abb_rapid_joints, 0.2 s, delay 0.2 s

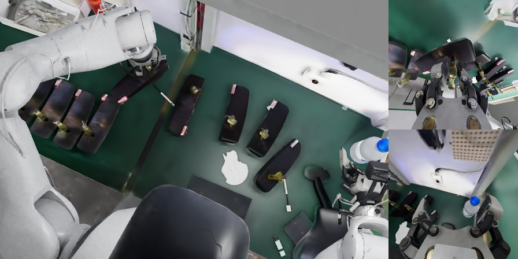R joints -86 -76 121 -128 -50 -26 60, 458 -347 270, 94 24 -25, 25 -97 -1, 120. L joints 143 53 -127 -87 -83 49 -31, 462 269 158, 2 -3 -100, 61 -79 4, 15. Camera 187 2 1227, 15 7 -99, 41 -91 0
T_ROB_R: MoveAbsJ [-86.3,-76.4,121.2,-127.6,-49.6,-25.7,59.5], vmax, fine, tool0;
T_ROB_R: g_MoveTo 120.2;
T_ROB_L: MoveAbsJ [142.5,53.1,-127.0,-86.9,-83.5,49.4,-31.5], vmax, fine, tool0;
T_ROB_L: g_MoveTo 15.0;

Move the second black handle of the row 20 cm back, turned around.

T_ROB_L: MoveAbsJ [147.3,58.9,-125.2,-78.4,-106.7,51.6,-16.5], vmax, fine, tool0;
T_ROB_L: g_MoveTo 0.0;
